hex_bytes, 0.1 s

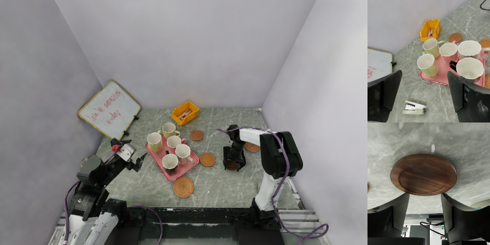R 259 802 366, -3 99 -12, 99 1 -17, 61. L -207 548 341, 51 8 85, 79 34 -51, 87. Camera 816, -1 75 66, 100 1 0

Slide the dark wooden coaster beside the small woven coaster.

8897FC7F480380B8004C6800800800800800800000
